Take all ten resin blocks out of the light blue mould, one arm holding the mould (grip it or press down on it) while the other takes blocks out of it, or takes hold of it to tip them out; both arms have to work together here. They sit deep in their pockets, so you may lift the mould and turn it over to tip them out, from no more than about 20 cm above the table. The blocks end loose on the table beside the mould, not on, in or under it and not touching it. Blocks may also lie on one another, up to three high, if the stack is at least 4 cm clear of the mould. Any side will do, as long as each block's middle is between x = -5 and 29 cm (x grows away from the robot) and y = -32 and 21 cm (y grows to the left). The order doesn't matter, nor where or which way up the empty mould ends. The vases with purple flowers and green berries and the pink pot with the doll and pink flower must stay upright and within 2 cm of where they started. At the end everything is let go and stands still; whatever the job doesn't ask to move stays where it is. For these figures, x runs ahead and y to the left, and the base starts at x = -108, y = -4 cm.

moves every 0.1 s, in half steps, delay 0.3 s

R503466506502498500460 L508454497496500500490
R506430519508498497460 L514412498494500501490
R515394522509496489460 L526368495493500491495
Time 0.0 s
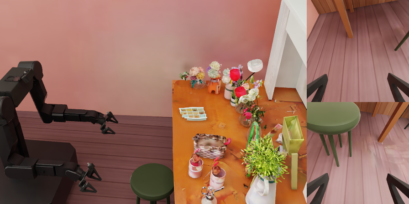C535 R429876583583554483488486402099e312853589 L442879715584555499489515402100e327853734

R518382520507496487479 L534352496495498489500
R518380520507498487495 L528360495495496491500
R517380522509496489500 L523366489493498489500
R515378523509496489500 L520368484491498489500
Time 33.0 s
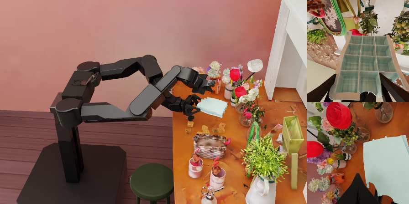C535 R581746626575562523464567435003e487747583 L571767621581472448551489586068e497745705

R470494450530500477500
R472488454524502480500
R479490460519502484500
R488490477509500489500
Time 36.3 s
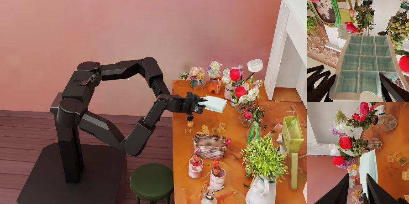C535 R571748601589524538485596474029e480786564 L570765626584465457548509587068e498751709

L498514522461498513490
L496512520461500513490
L498514524463498515490
L496510524463498513490
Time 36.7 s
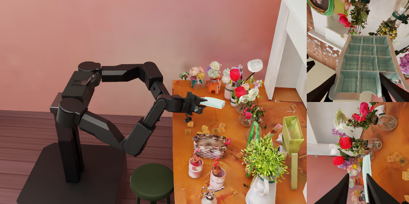C535 R571748601589524538485596474029e480786564 L570765631587461470544536582068e499761713

L496510522461500511490
L496514522461500513490
L498516524463500513490
L498514522463500513490
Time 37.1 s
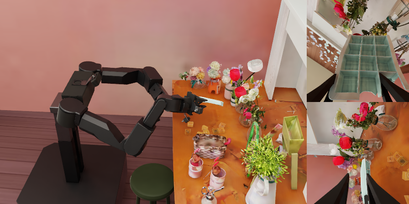C535 R571748601589524538485596474029e480786564 L569766636590462482540560569068e499770716

L498514522461500513490
L496512522461500513490
L496516522463502513490
L494514521463502511490e486552505
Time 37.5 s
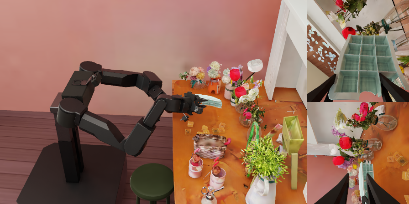C535 R571748601589524538485596474029e480786564 L569768641594465492534580550068e497778718

L496516522461500513490e486552503
L495518518459502515490
L493512511461504513490
L491508511461506511490
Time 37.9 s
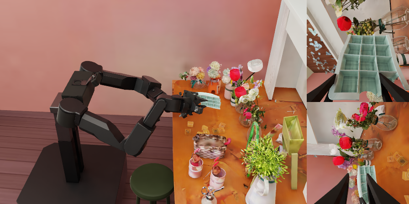C535 R571748601589524538485596474029e480786564 L568770647596472501527593526068e495787720

L491512511461506511490
L491518511461504511490
L493518509461504513490
L493518507461506513490
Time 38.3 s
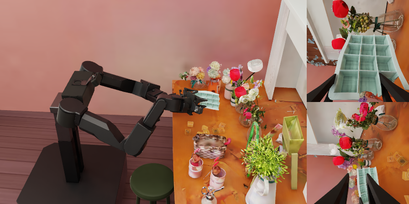C535 R571748601589524538485596474029e480786564 L568772652598481506519598499068e493795722

L488514503461508511490
L488516501459508511490
L488518501459508511490
L490518499461508513490
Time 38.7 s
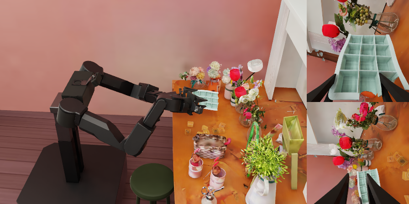C535 R571748601589524538485596474029e480786564 L568775658599491509511595473068e489802723

L490518499461508511490
L490516499459510511490
L488520499459510513490
L488518501459508511490e476544480
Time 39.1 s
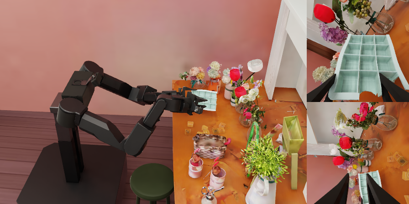C535 R571748601589524538485596474029e480786564 L567778663600501508503585448068e486809724

L490518497459510509490e474544478
L490520495461510511490
L492518497469508511490
L492510495474506506490
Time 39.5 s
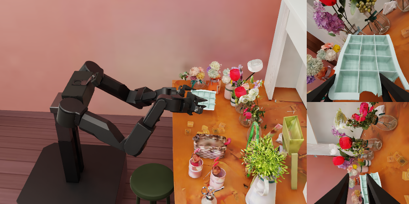C535 R571748601589524538485596474029e480786564 L567782667599510502494568426068e482816724

L491506487484504503490
L493508483484506505490
L493510485478508506490
L493510491478506506490
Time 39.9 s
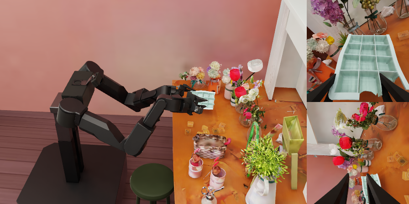C535 R571748601589524538485596474029e480786564 L566785671599515497489553416068e478821723

L491514491479506508490
L493508485484506505490
L494502480490506501490
L494500476494506500490
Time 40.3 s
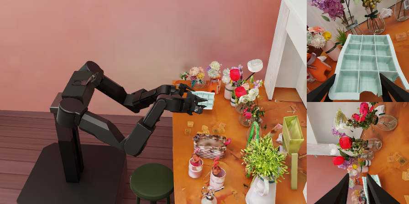C535 R571748601589524538485596474029e480786564 L566787672598519493486543411068e476823723

L494502478496504502490
L494504478496504502490
L494502476496504500490
L495502482
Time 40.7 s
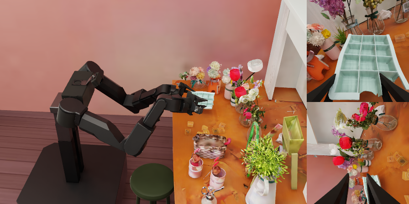C535 R571748601589524538485596474029e480786564 L566787673598519492485539409068e475824723

L497502490
L500500496
L500500496
L500500496
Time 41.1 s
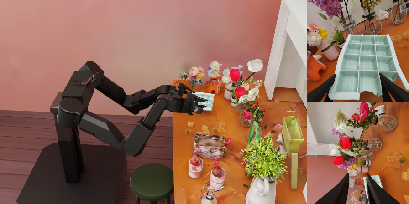C535 R571748601589524538485596474029e480786564 L565787671598519490483538409068e475824722

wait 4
L498512502491502509490
L498524504481504518490
L499528514478502520490
L501526518478500520490
L501526518480500520490
L503528514480502520490
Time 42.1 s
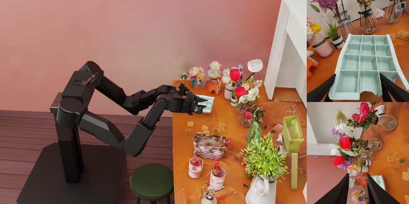C535 R571748601589524538485596474029e480786564 L565791669595526485477528407068e475825721

L503534516480500520490
L503534518480500522490
L505540514487500515490
L509538513496496506490
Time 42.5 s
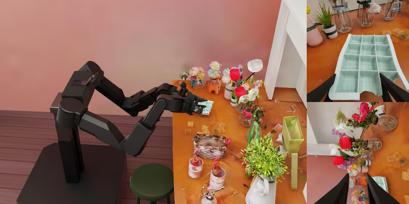C535 R571748601589524538485596474029e480786564 L564795671591535477472510405068e473828720

L507540509500498506490
L507534507
L507520509
L507514509
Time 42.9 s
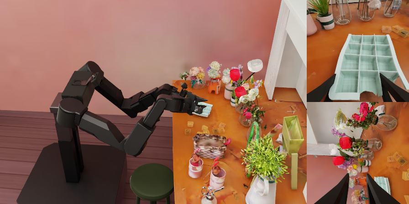C535 R571748601589524538485596474029e480786564 L563800672588539473471500404068e471830719

L507512507502498502517
L507510507502498502517
L505512508502498504515
L505512508
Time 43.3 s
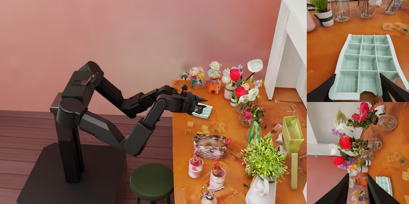C535 R571748601589524538485596474029e480786564 L564802672588540473471500404068e470831719

L505510508
L502506506
L503506508
L489496511500498498500
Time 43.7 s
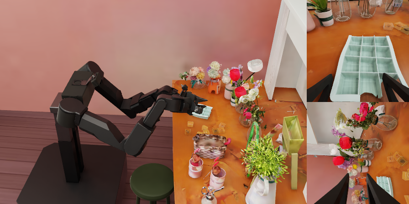C535 R571748601589524538485596474029e480786564 L564803672588540473471500404083e470831719

L475488516
L452468522495500484500
L438440529490500471500
L429432538487498465500
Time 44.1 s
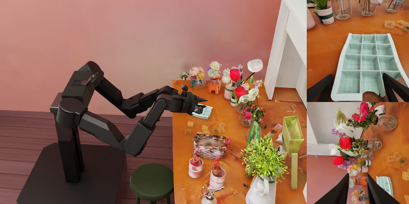C535 R571748601589524538485596474029e480786564 L563805672587542474471500404083e468832720

L431426536487500463500
L454448522494502478500
L479468514499500490500
L493480507
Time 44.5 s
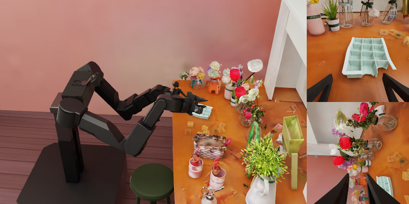C535 R571748601589524538485596474029e480786564 L553798677593525472472497404083e461837722

L492480505
L494480504
L494480504
L494486504
L496492504
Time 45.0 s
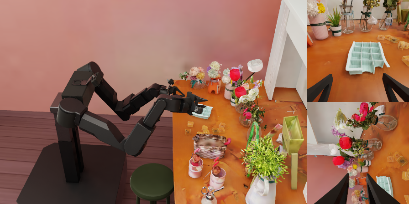C535 R571748601589524538485596474029e480786564 L550795678594520471471497404083e458839724

L498494502
hold
hold
hold
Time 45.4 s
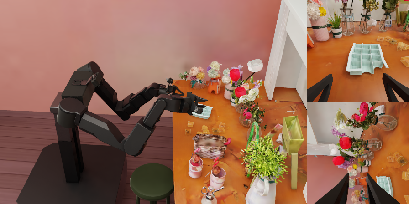C535 R571748601589524538485596474029e480786564 L549793679594519471471497404083e458839724

hold
hold
hold
hold
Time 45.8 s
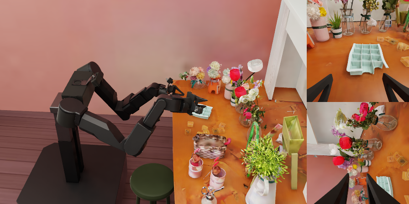C535 R571748601589524538485596474029e480786564 L549793679594518471471497404083e458839725

hold
hold
hold
hold
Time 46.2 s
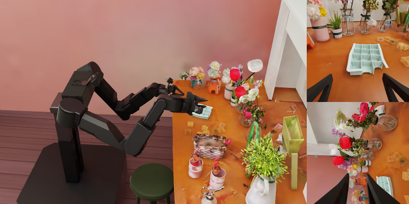C535 R571748601589524538485596474029e480786564 L549793679594518471471497404083e458839725

hold
hold
hold
hold
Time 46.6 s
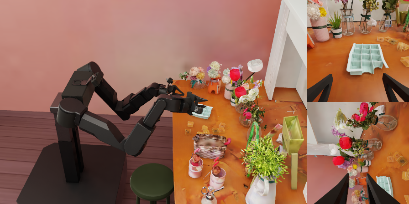C535 R571748601589524538485596474029e480786564 L549793679594518471471497404083e458839725

done
